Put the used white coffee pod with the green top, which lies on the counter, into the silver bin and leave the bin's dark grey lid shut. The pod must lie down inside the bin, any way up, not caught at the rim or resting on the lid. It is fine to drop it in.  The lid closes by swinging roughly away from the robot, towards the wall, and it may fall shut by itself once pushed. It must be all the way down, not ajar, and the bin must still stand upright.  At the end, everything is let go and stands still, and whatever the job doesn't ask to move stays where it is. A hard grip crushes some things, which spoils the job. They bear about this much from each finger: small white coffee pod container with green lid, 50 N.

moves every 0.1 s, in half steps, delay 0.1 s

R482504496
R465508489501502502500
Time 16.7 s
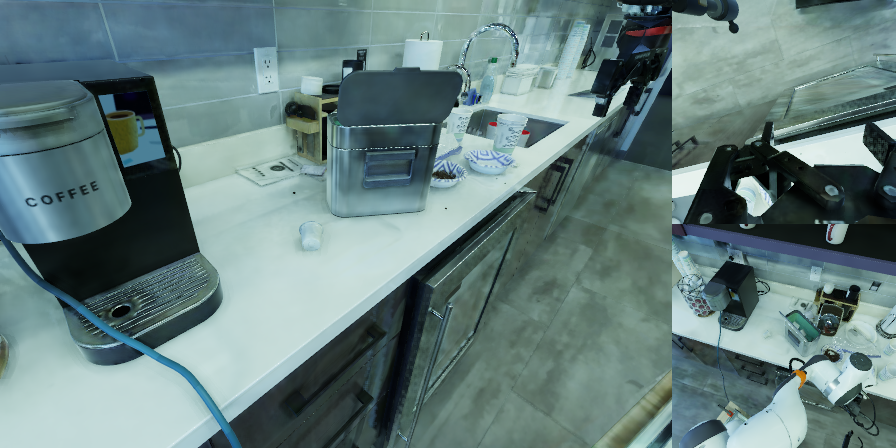C533 R634543414512599505410513459088e638451293

R437514483504504503500
R417518476505506504500
R404518471505506506500
R400518469505506506500
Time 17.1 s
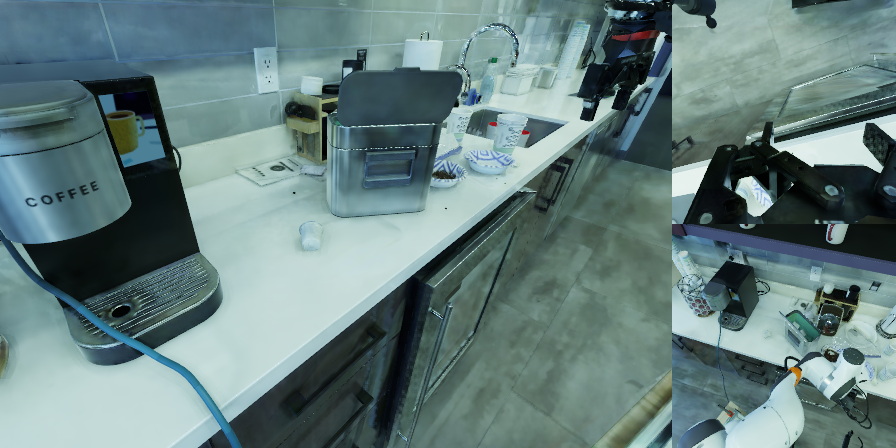C533 R626545412513599505409514460088e637451293

R403516465508508507500
R404516464508508507500
R404514464509508509500
R404514464507508510500
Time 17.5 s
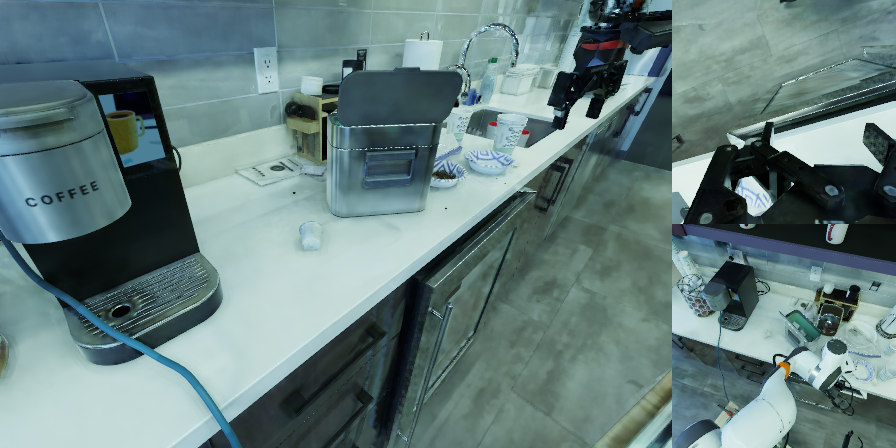C533 R610549408511599507408513462088e636451292

R407514465506508508500
R407516465506508508500
R405516466506508508500
R405518466506508508500
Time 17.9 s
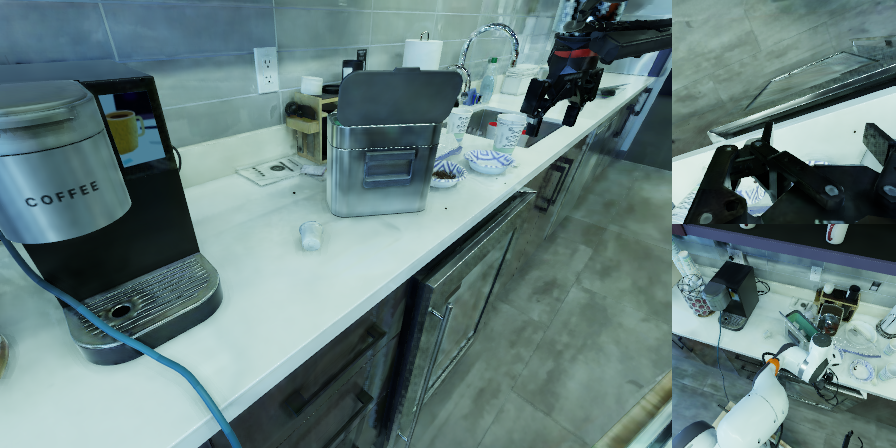C533 R596552404509599509407512465088e635451292

R406518468506508508500
R406520470506508508500
R406520472506508508500
R405522473505508506500
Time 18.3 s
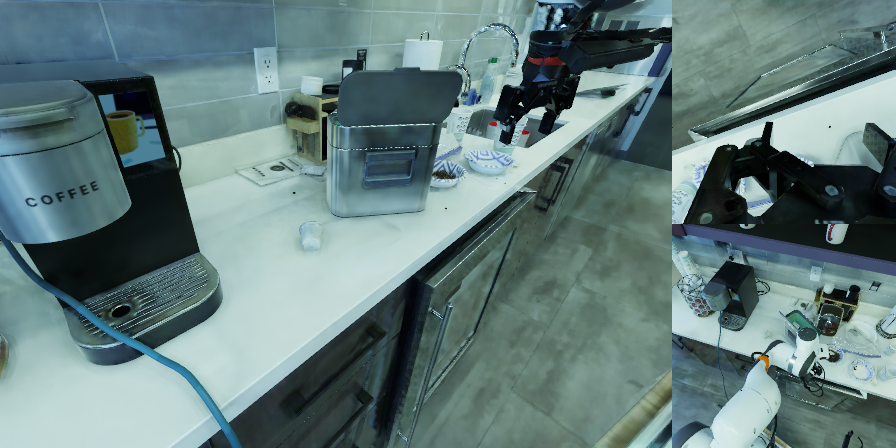C533 R582554399507599512406511468088e633451292

R405524473504510507500
R403524474504510507500
R401524475504508507500
R400522478504508507500
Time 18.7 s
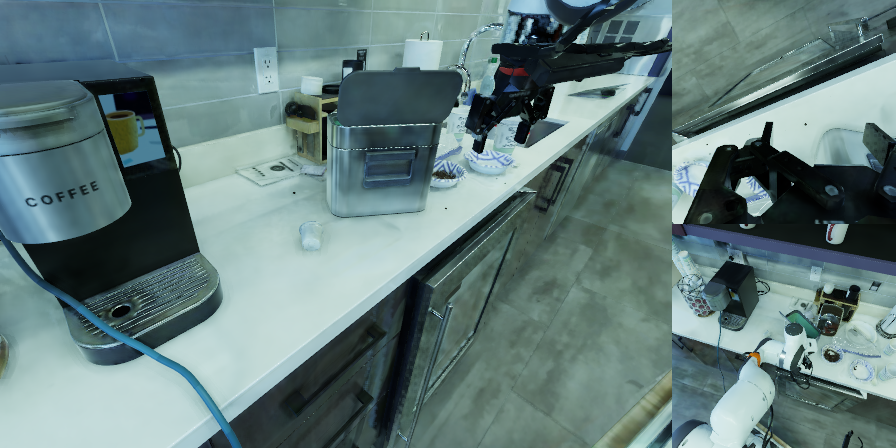C533 R569557394506599514405510471088e630451294

R399520479504508507500
R398518481502508508500
R398518481502508508500
R399518483503508505500
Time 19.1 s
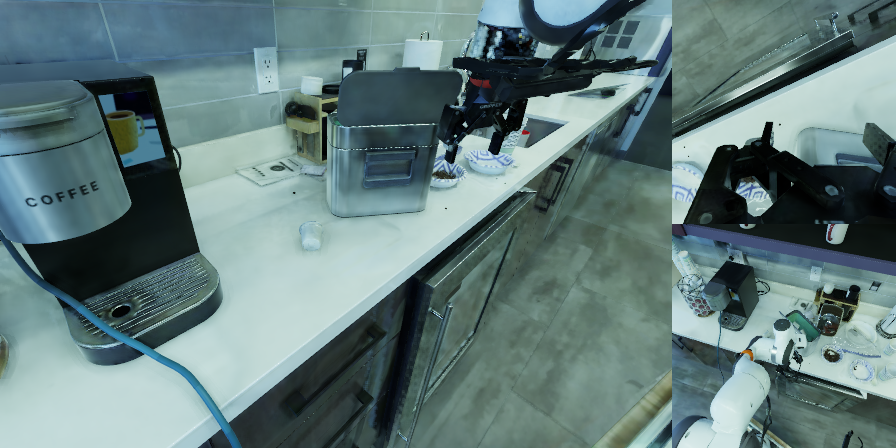C533 R555560390504599516404508473088e627451297

R397520484503508505500
R397520484505508504500
R397522489505508504500
R397522489505508504500
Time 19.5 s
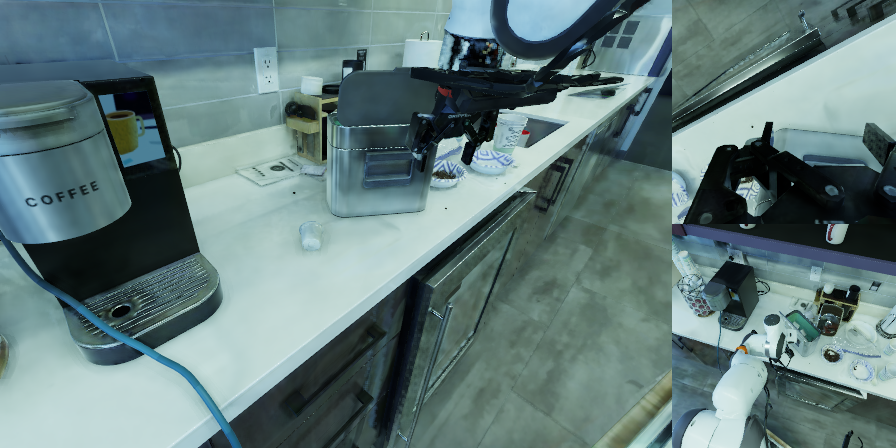C533 R541563386502598518403506476088e622452302

R398524490505508504500
R396524491505506504500
R396526491505506504500
R395526489505506504500
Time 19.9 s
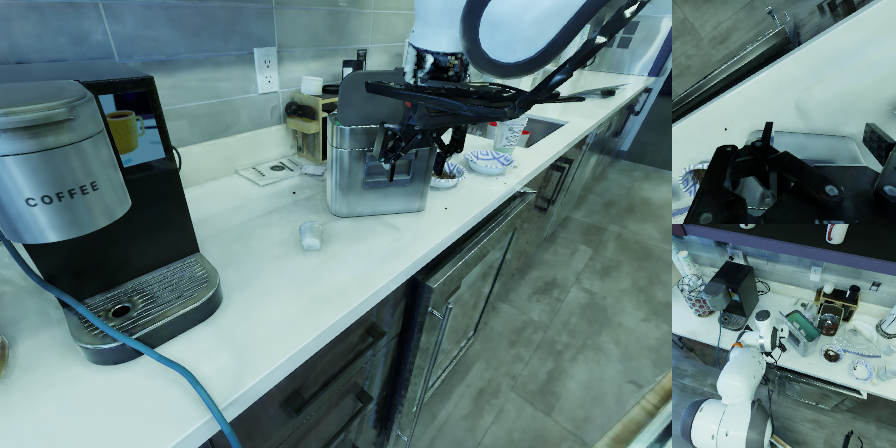C533 R527567382500598520402505479088e616453308

R395526489505508504500
R393528490505508504500
R392528491505508504500
R393530493505508504500
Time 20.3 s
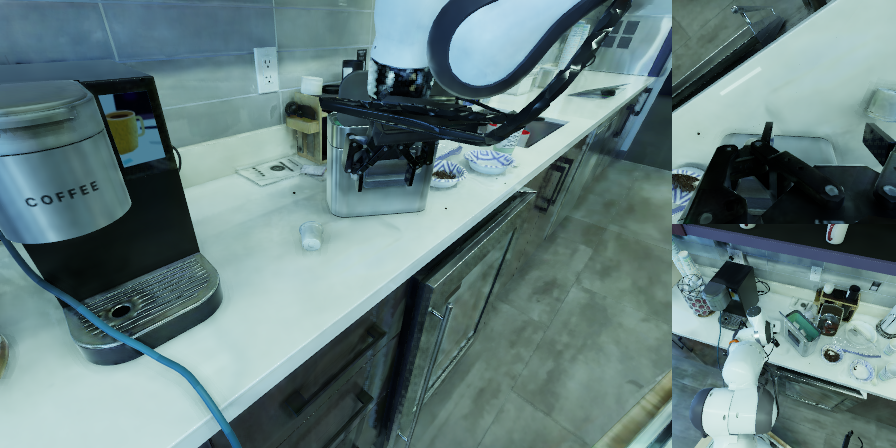C533 R515570379500598522402504482088e610456313

R393530493505508504500
R397530493502506504500
R422522498502506504500
R430520500
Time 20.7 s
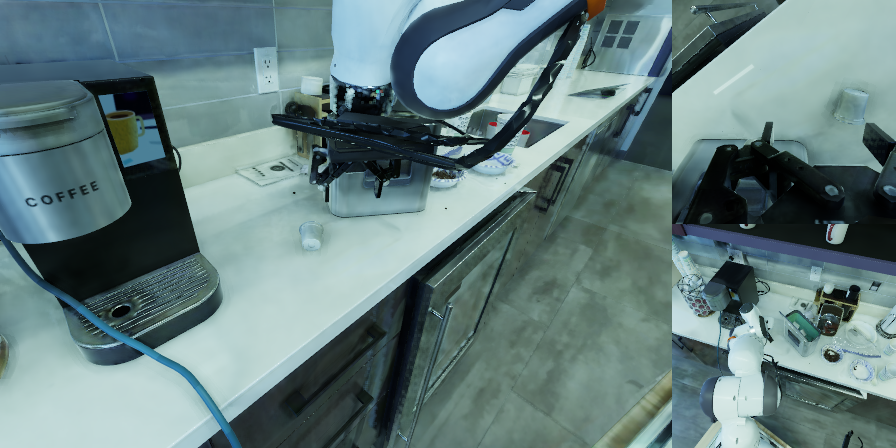C533 R500575376497597523401501484088e602460320

R441516504503506501500
R445512502504506500500
R451512501504506498500
R461510503
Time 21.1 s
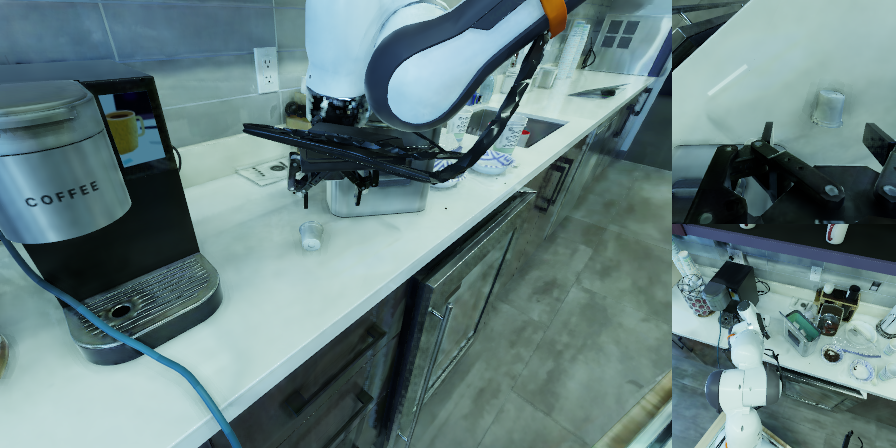C533 R492577375496597524401499486088e597464323

R469508505
R472506508
R477506508504504498500
R477506508
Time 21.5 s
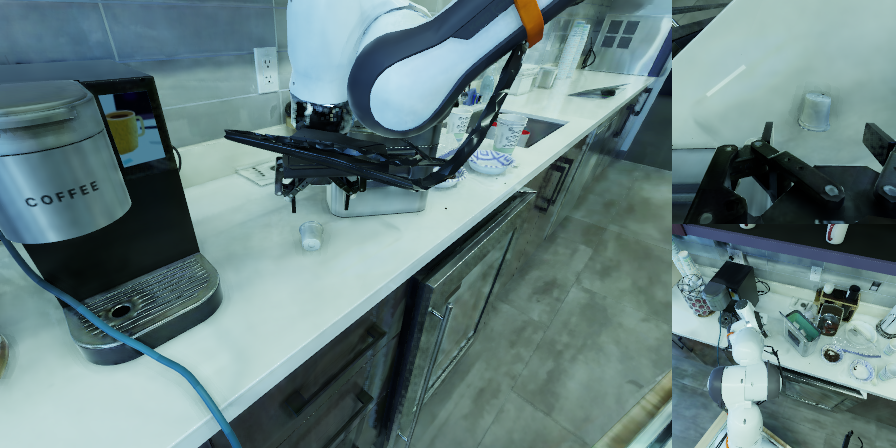C533 R488578374496597524401499486088e594466325

R479506507
R483504507
R489502508
R494500510
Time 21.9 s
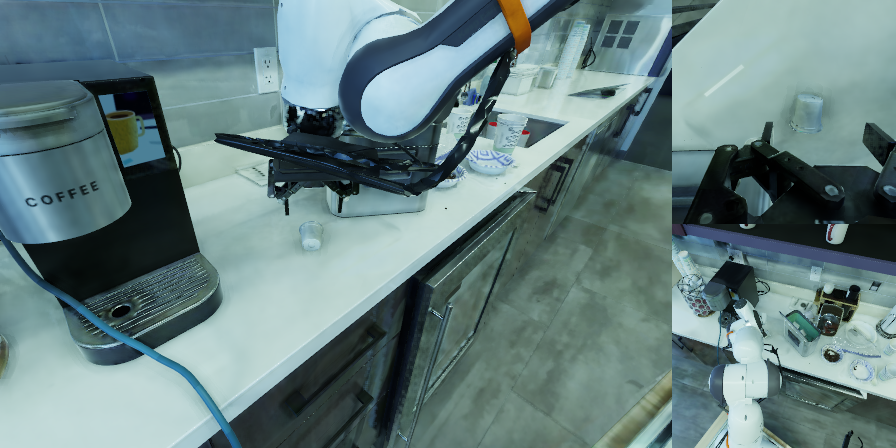C533 R485580374495597524401499486088e592467326

R498498510
R498496510
R500496509
R499498507
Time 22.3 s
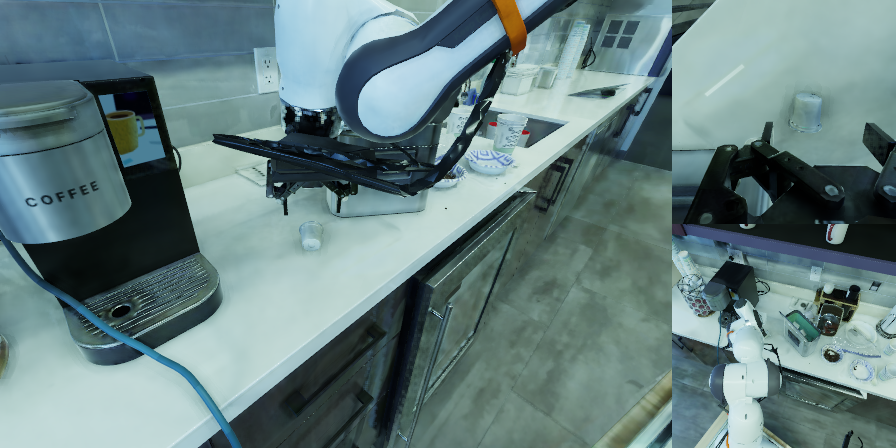C533 R485579375496597525401500487088e592468326

R497500504
hold
hold
hold
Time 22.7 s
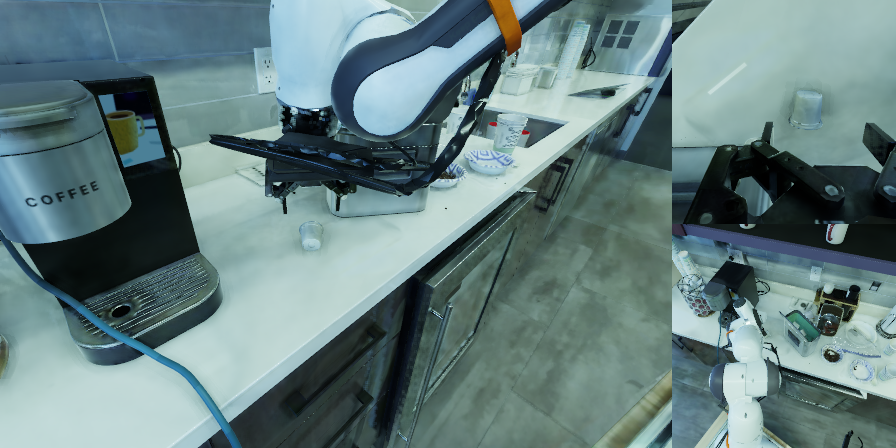C533 R485579375497597525401500488088e591468326

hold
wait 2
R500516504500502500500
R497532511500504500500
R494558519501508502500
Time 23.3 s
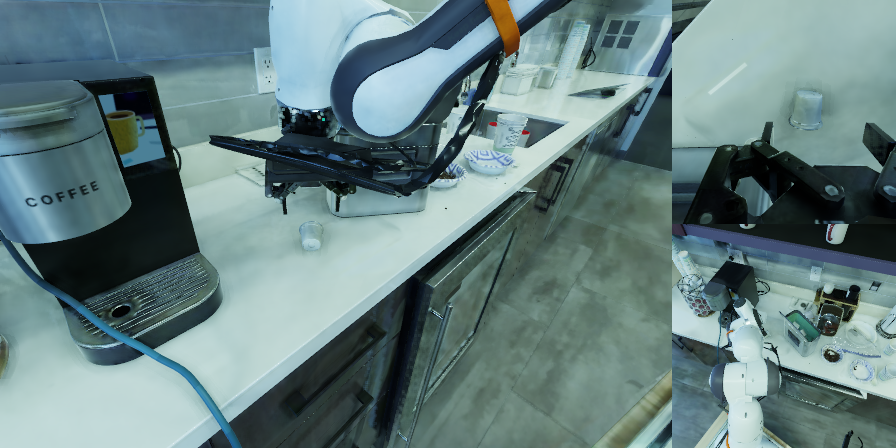C533 R485580376498597526401501489088e590469327

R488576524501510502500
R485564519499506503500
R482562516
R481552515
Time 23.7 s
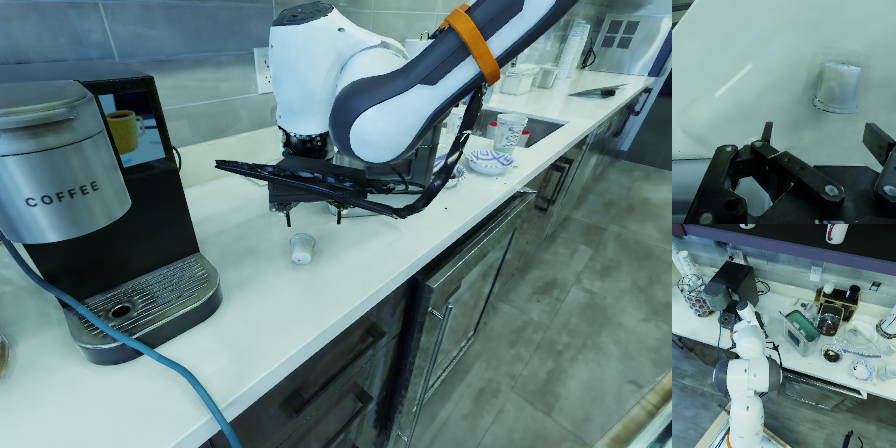C533 R486590379501597526400503493088e587473329

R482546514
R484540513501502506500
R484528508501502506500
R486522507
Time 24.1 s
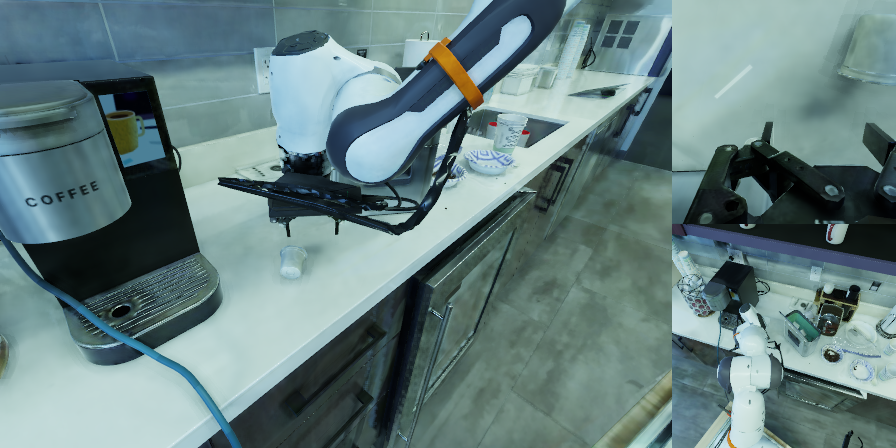C533 R485597381501597526400503494088e584476332

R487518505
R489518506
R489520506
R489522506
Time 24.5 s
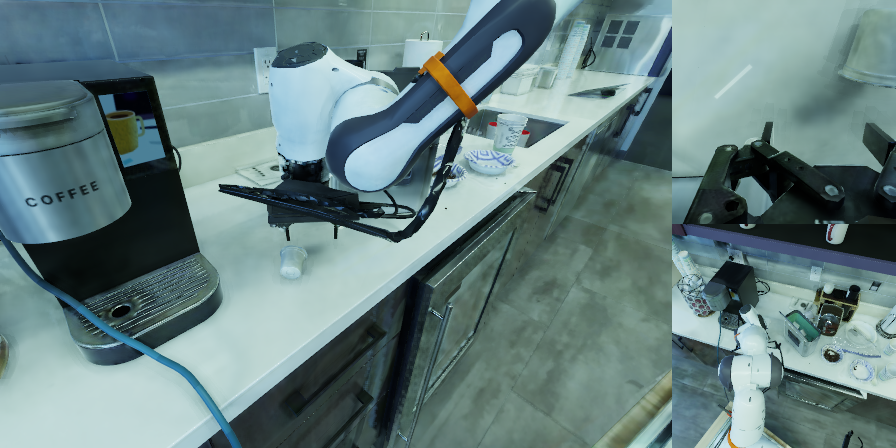C533 R485599381501596526400502494088e583478332

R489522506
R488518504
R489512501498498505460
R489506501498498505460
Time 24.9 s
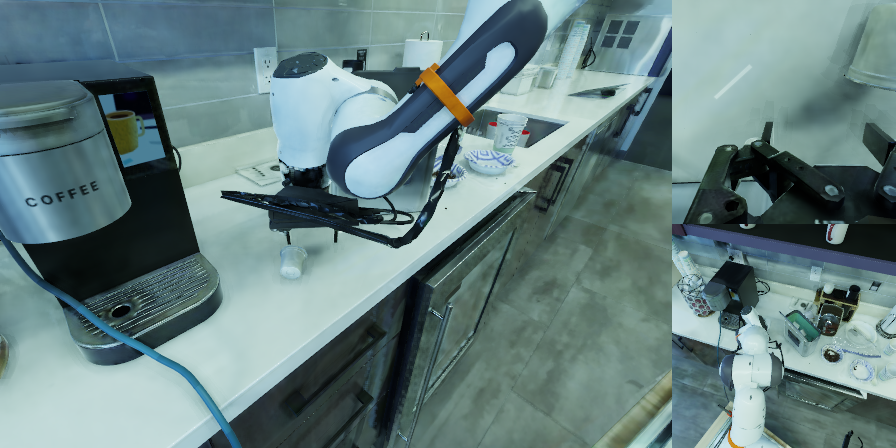C533 R485602382501597526400502494086e582479333

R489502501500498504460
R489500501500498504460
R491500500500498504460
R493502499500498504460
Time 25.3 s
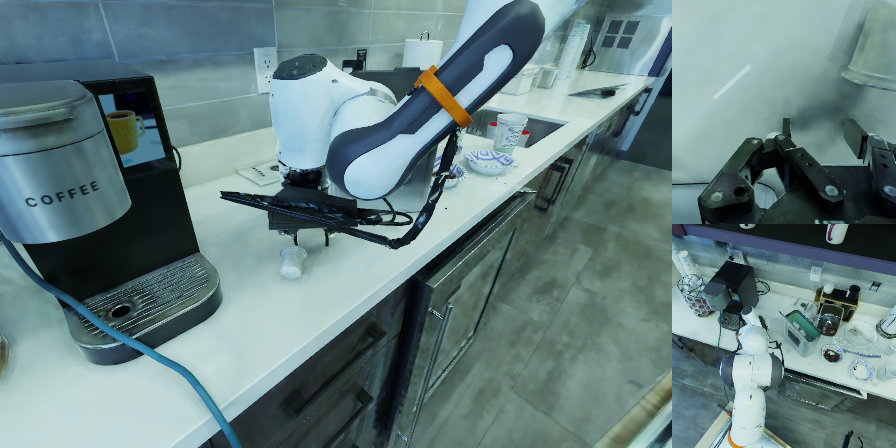C533 R484602382500597526400501494048e582479333

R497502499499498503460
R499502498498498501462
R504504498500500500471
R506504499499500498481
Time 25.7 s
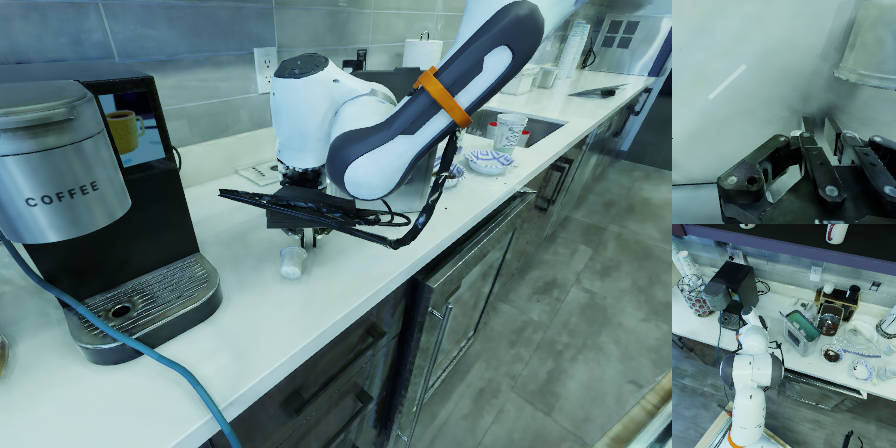C533 R482601382498596526400500493011e582479333

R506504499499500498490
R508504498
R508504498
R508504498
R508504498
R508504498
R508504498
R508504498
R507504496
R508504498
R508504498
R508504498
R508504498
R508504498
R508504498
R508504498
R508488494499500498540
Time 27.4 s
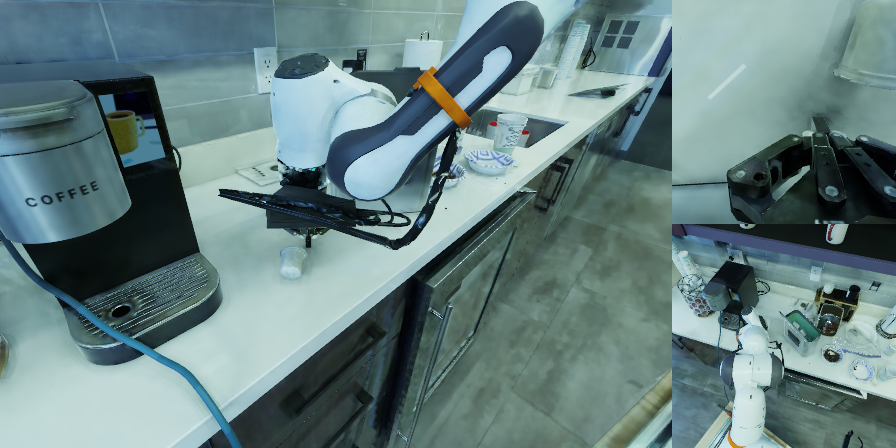C533 R482601382498596526400500493000e582479333

R508472489499502498540
R507442478499504498540
R507412469499506498540
R502396447499508498540
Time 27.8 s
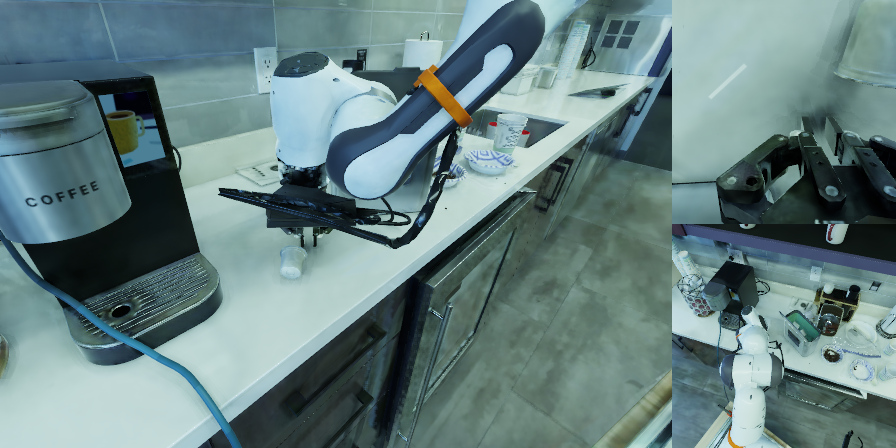C533 R482599382498596526400500494030e582478332

R498390431499508498540
R494414415497508499540
R492438407497510499540
R490466404497510499532
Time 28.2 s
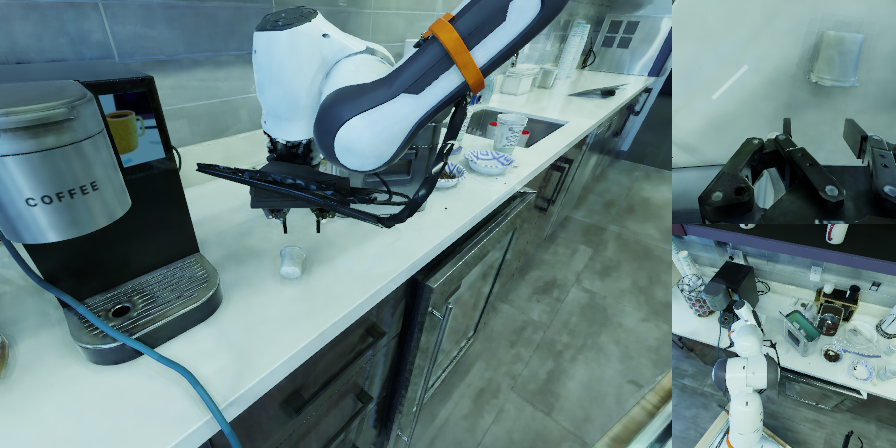C533 R479587373499596527400500496065e584474327

R488482405497512499523
R490504420498510501514
R491522435498510501505
R497518461500508500500
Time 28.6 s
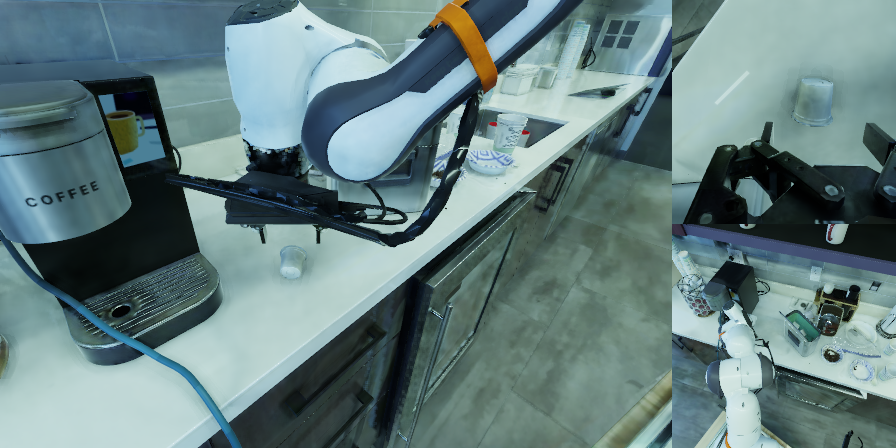C533 R477588360500597526400500499089e583473324

R497528486
R496530502
R494532510
R491530509
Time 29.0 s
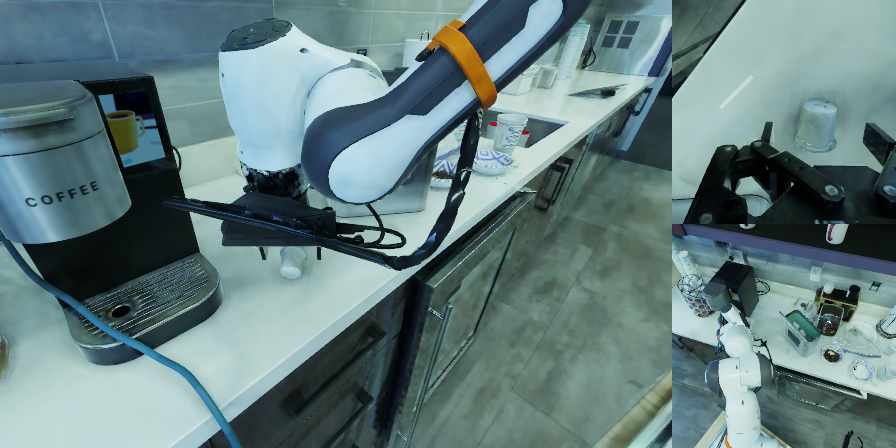C533 R478594359502597526400502500089e581475324

R488516506
R487510505
R486506503
R484506504
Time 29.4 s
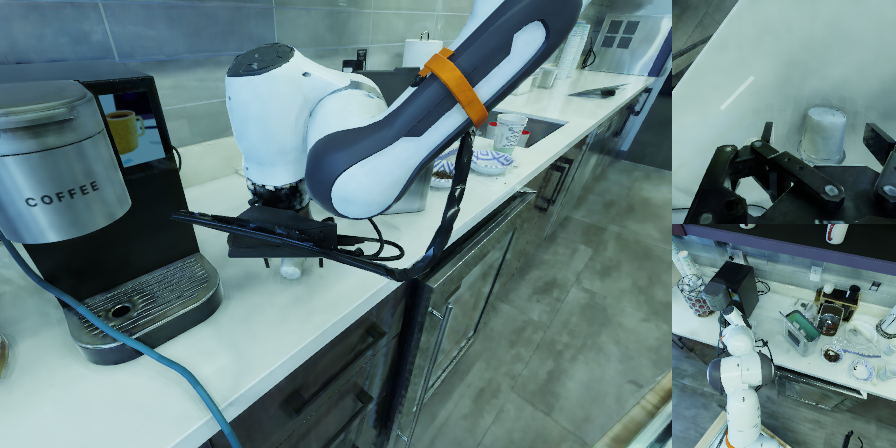C533 R479598360502597525400502501089e579477325

R484508504
R485508506
R485508506
R484502504
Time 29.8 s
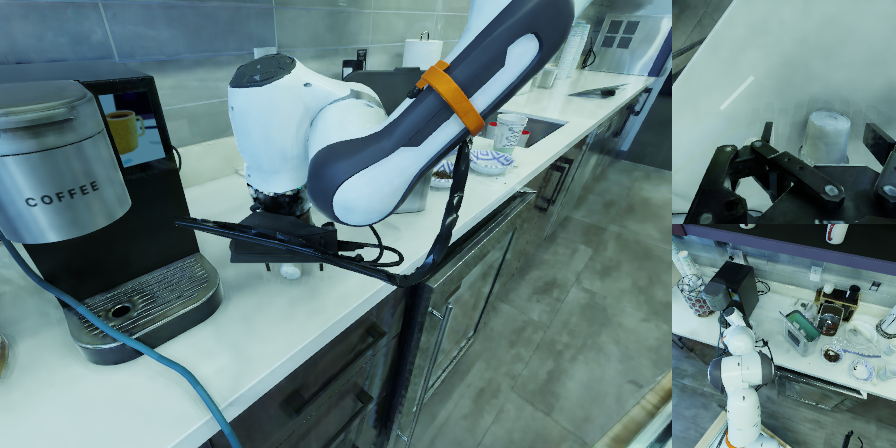C533 R479601360502597525400502501089e579478325

R483496502
R483492502
R482488500
R485490501
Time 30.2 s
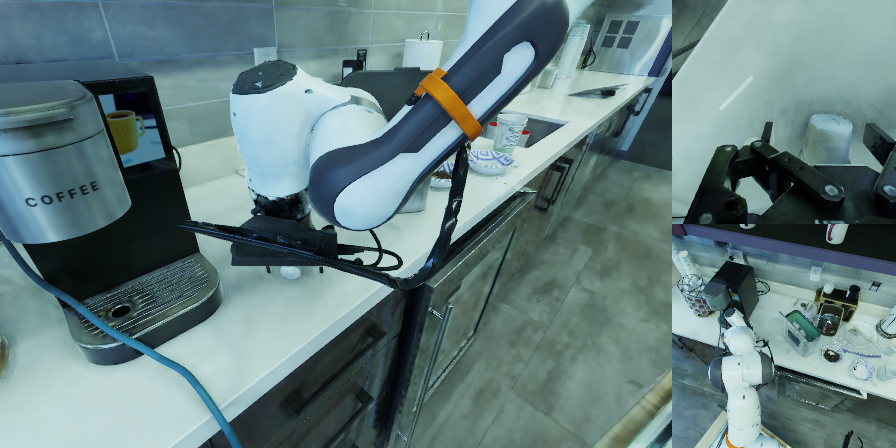C533 R478601360502597526400501501089e578478325

R489492501
R495496503
hold
hold
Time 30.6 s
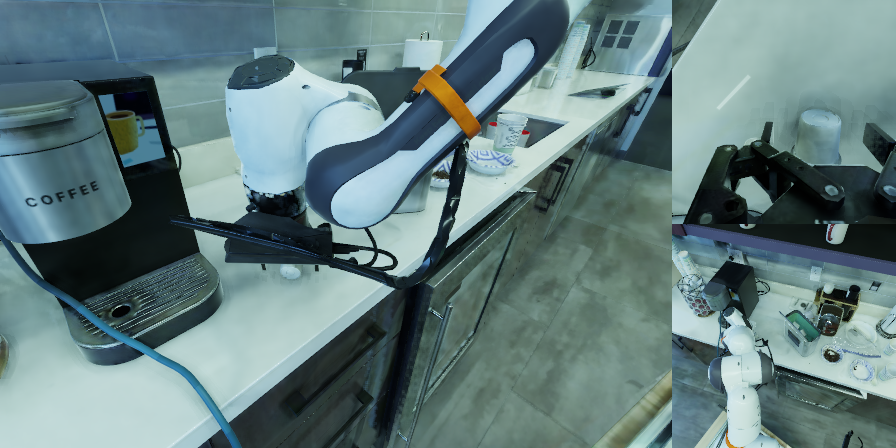C533 R476600360500596526400500502089e578478325

hold
hold
hold
R499502498498500501460
R499500498498500501460
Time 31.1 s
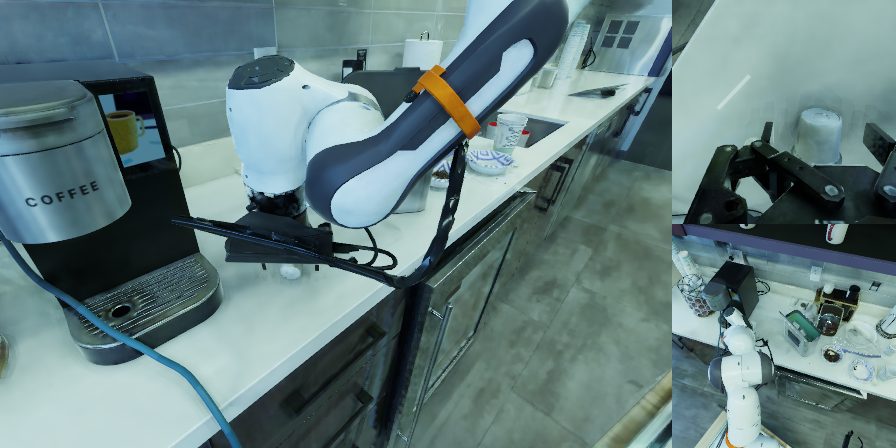C533 R477600361501596526400500502086e578478325

R500500500500500500460
R502500499500500500460
R502500499500500500460
R502500499500500500460
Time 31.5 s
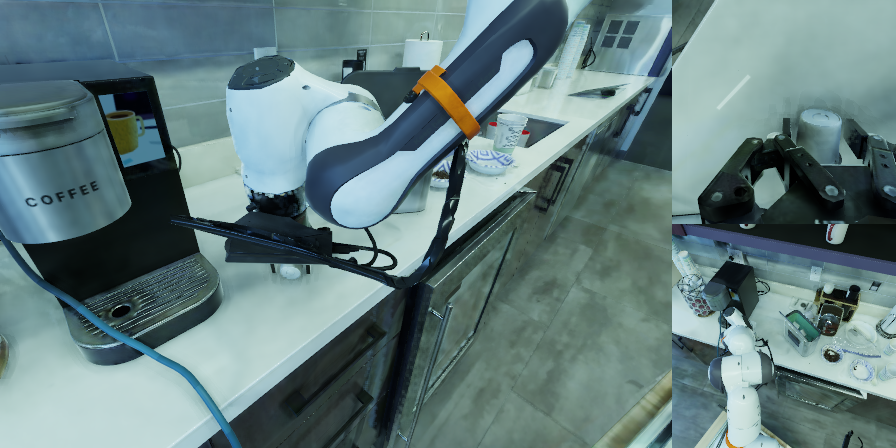C533 R476600361500596526400500502048e578478325

R502500499500500500460
R502500499500500500462
R502500499499500498467
R502500499499500498467
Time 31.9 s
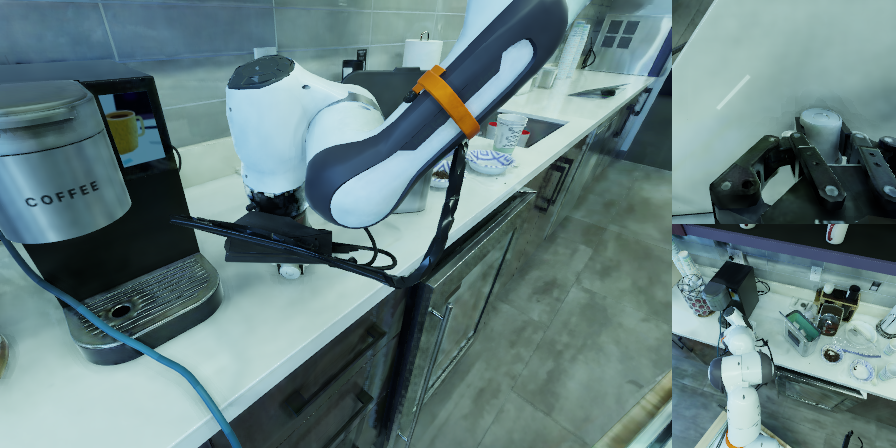C533 R476600361500596526400500502034e578478325

R502500499499500498467
hold
hold
hold
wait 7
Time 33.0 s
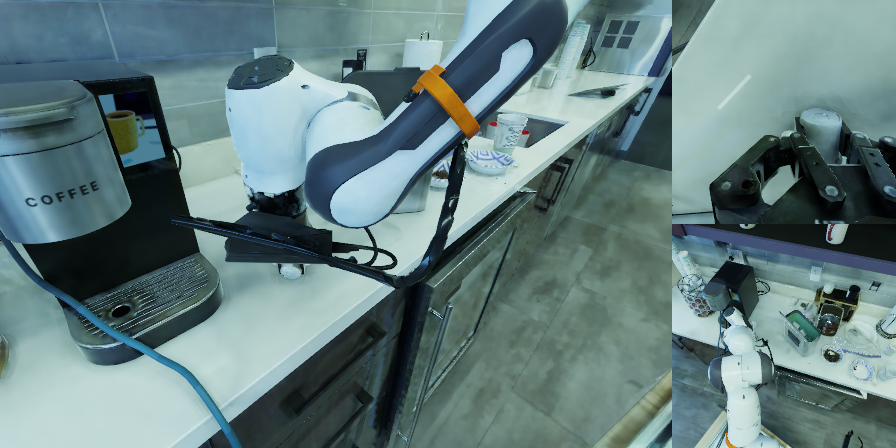C533 R477600361501596527400501502034e578478325

hold
R498482492
R498464488
R498426488
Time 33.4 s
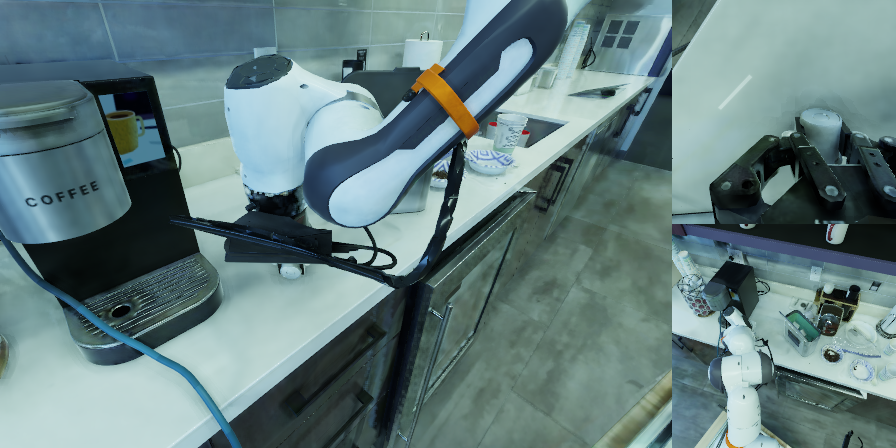C533 R476600360501597526400501502034e578478325

R500390491
R501368520501496502490
R502358546501494502490
R504380568501492502490
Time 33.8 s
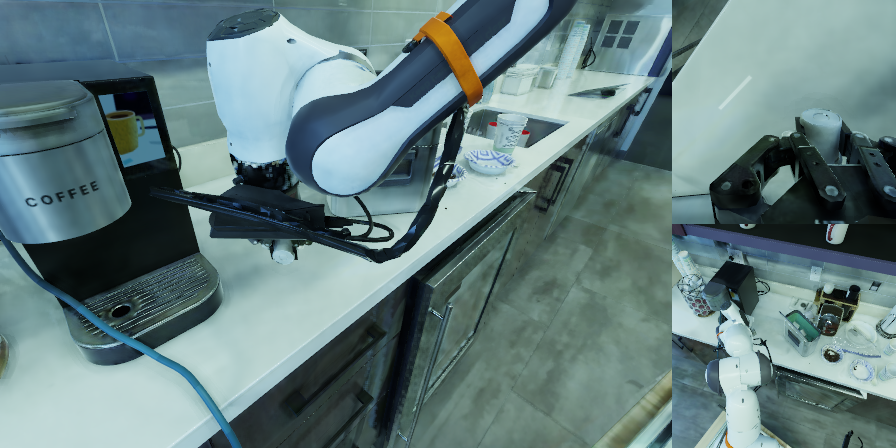C533 R474588360501597525400501501034e581475323

R504404581500492500490
R501428583498492501490
R497438581498494501490
R493440581498494501490
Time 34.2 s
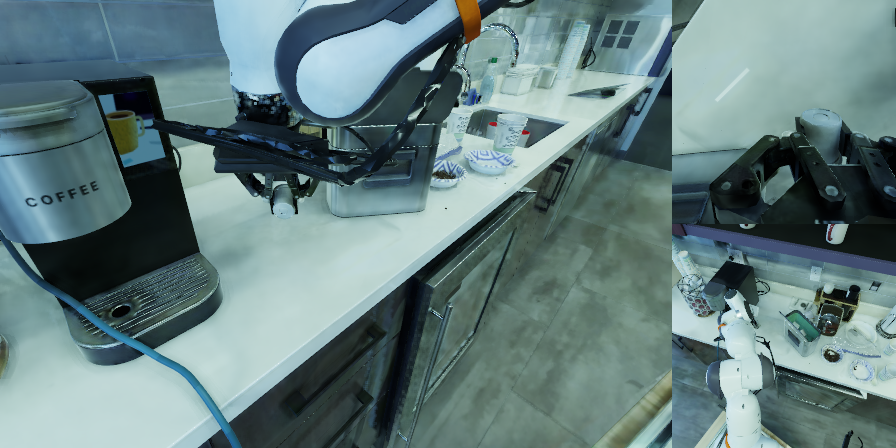C533 R474572373500597525400501497034e584472325

R490440580498494501490
R485442580498492501490
R483444584498492501490
R481446584498492501490
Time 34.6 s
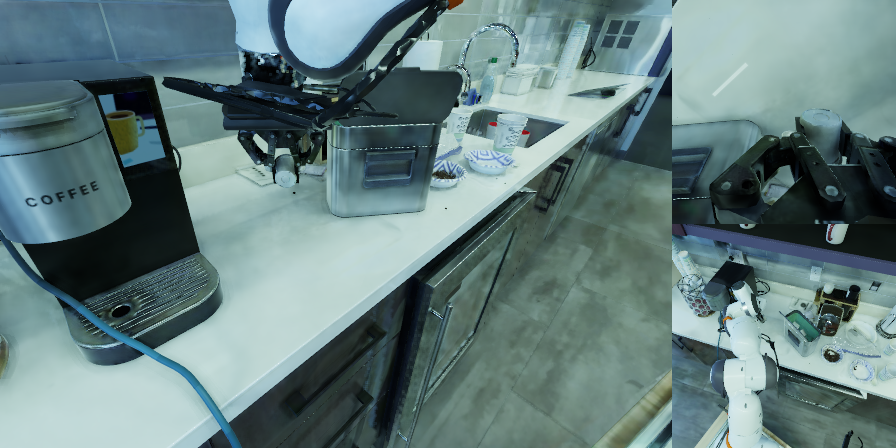C533 R474564382499597525400501494034e585473327

R480446587498494501490
R483444588498494501490
R487444588498494501490
R495442589498494501490
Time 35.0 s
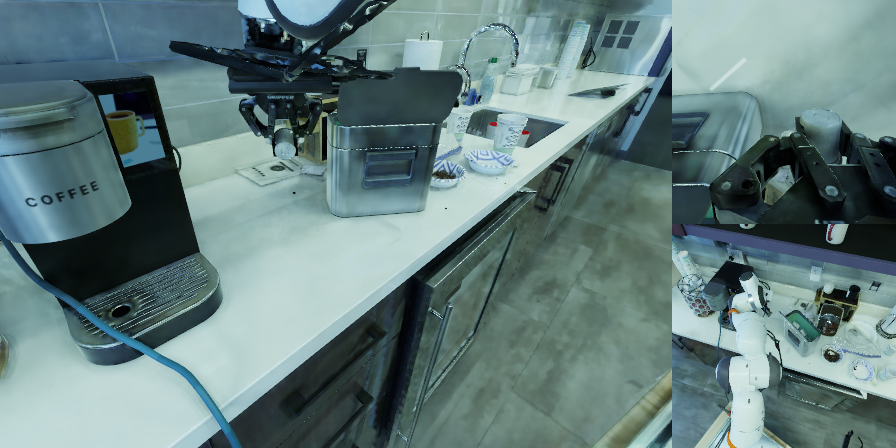C533 R472555395499597524401501490034e583477332

R502442589501494502490
R516442586501494502490
R528444583501494502490
R543446574500494500490
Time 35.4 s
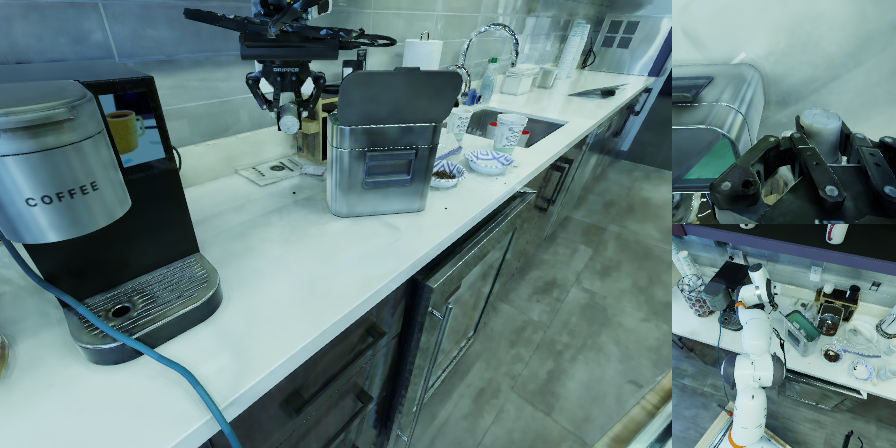C533 R475547407498597523401501487034e583480335

R554448569500494500490
R569454559500494500490
R581458550501494502490
R594464541500494500490
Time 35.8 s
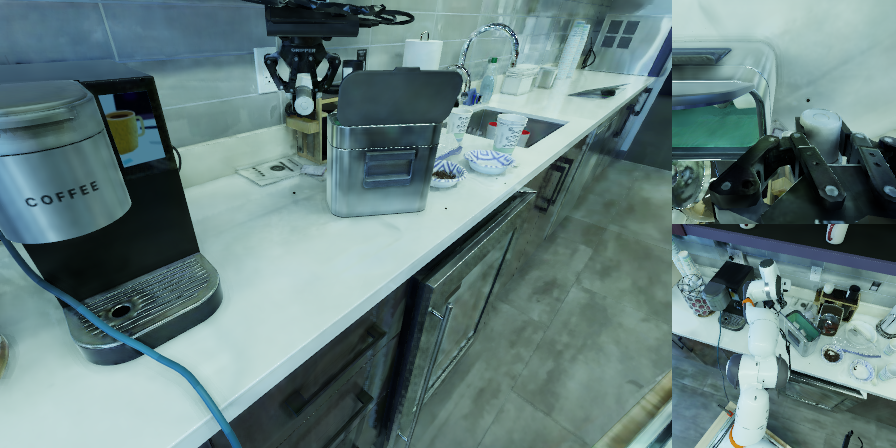C533 R482541417496598521401500483034e586479338

R605470533
R611482526
R611490523
R614500519
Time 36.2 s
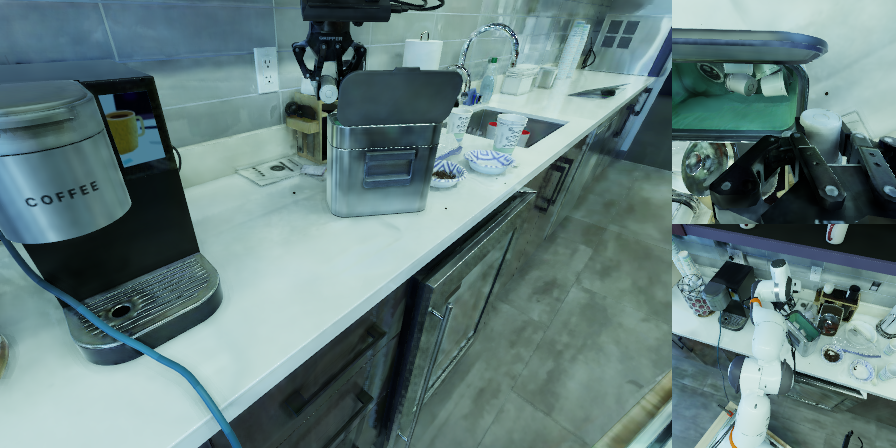C533 R494538422497598519402500481034e593473338

R613504518505500502490
R591504509505500502490
R584504506507500501490
R574502504508500503490
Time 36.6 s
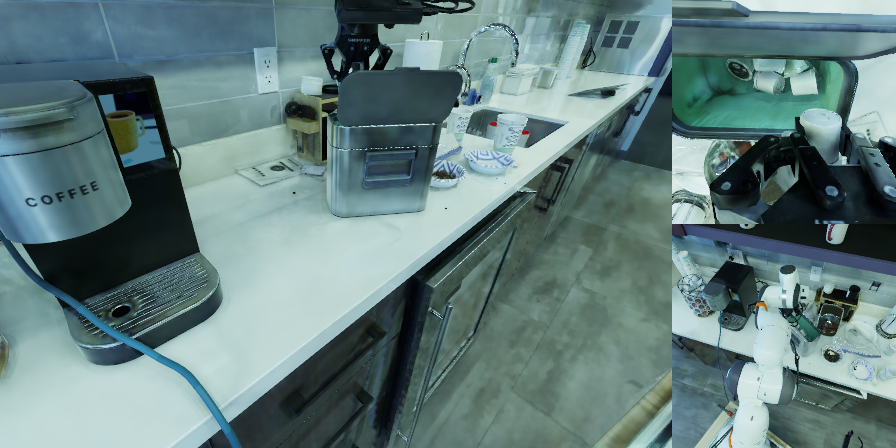C533 R506539426497598519402501481034e600468335

R570502504506500503490
R566500506506502503490
R560498507505502502490
R552496504505502502490
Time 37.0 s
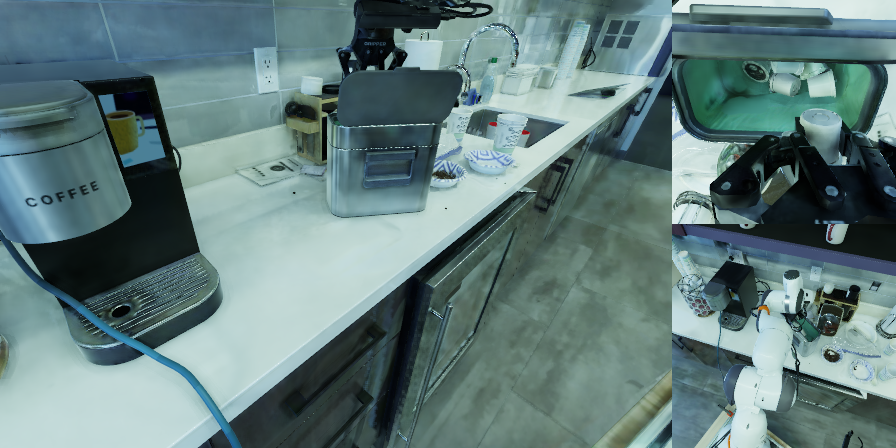C533 R513541427497598519402501481034e603465333

R545496504506500503490
R540496504506500503490
R539496505506500503490
R539496505506502503490
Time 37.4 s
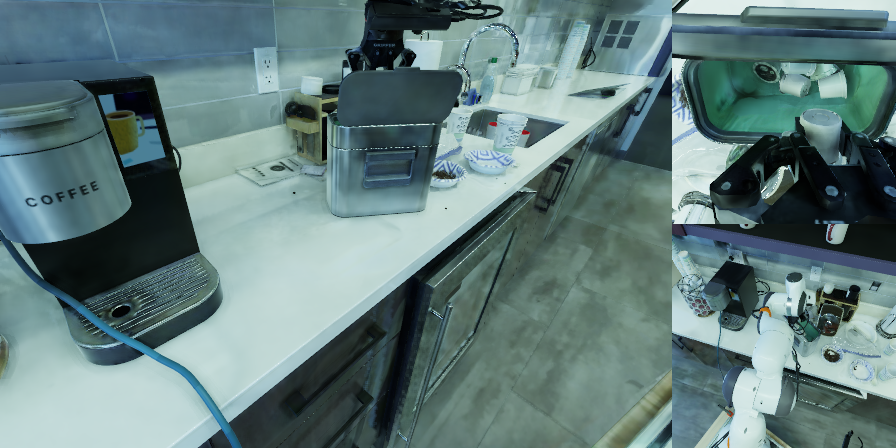C533 R517541427497598519402501480034e605464332

R534496505506502503490
R529494503506502503490
R523492501505500502490
R521492501505500502490
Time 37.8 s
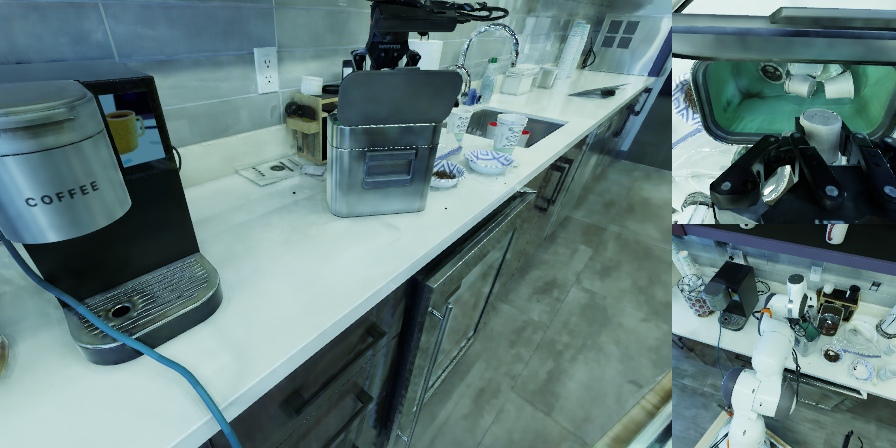C533 R519542428497598520402501481034e606463331

R519492501506500503490
R518494500
R516498496
R511502494
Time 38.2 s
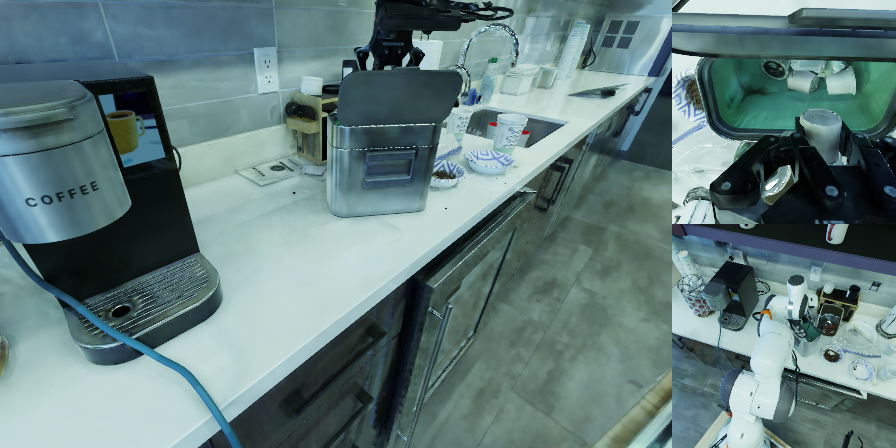C533 R521540428495597522402500481034e608462329

R503504496
R497504499
R495504503
R495502503
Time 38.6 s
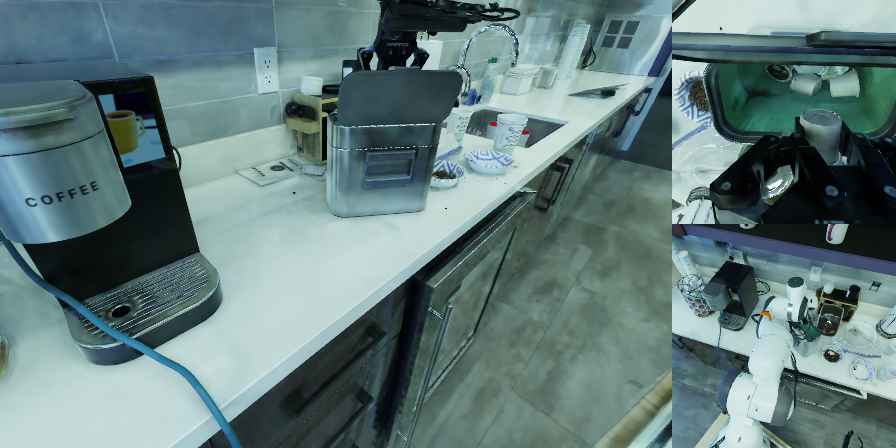C533 R522540427496597522402500481034e609461328

R496500505
R496500505
R496500505
R496500505
R496500505
R496500505
R496500505
R496500505
R496500505
R496500502
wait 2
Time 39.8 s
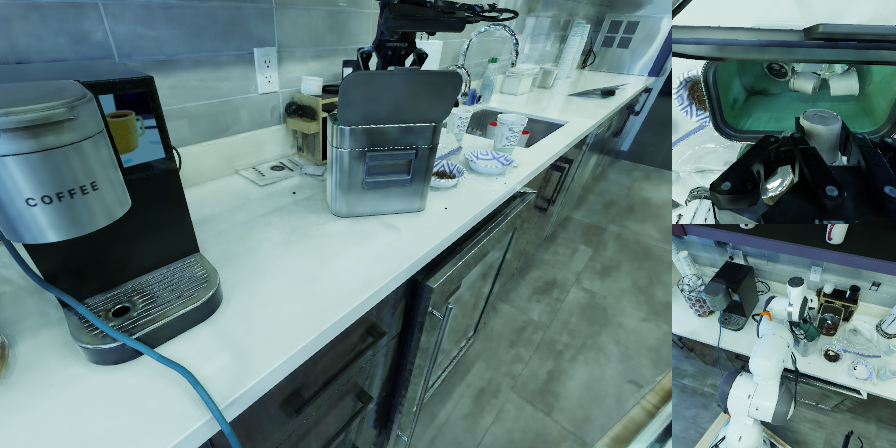C533 R521540428495597522402500481034e608461328

hold
hold
hold
R501500497499500498540
R501500497499500498540
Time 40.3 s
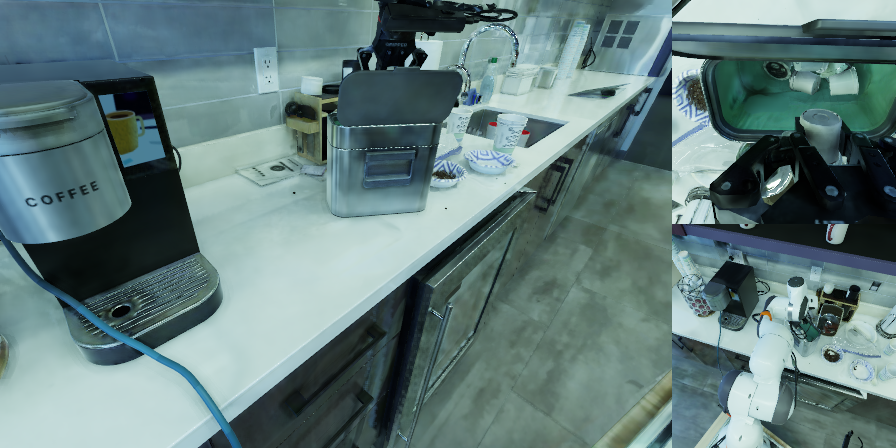C533 R521540428495597522402500481034e608461328

R501500497499500498540
R501500497499500498540
R501502497499500498537
R501502497499500498528
